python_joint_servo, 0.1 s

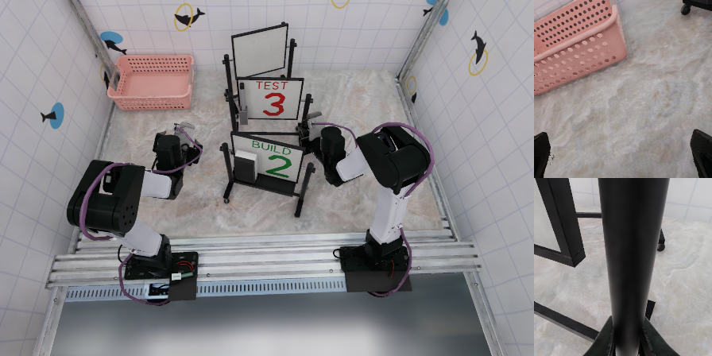R joints 24 110 34 59 1 0, 425 -129 77, 89 36 -29, 37 -93 0, 16. L joints -11 89 22 44 -14 19, 385 275 94, 92 7 -37, -8 -92 -39, 93. Camera -200 29 881, 48 -3 -88, -4 -100 2
right.servo_j([0.420, 1.920, 0.594, 1.037, 0.013, 0.004])
right.gripper.move(0.016)
left.servo_j([-0.196, 1.546, 0.379, 0.768, -0.236, 0.327])
left.gripper.move(0.093)

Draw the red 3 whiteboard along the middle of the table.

right.servo_j([0.270, 1.876, 0.518, 1.065, -0.162, -0.049])
right.gripper.move(0.000)
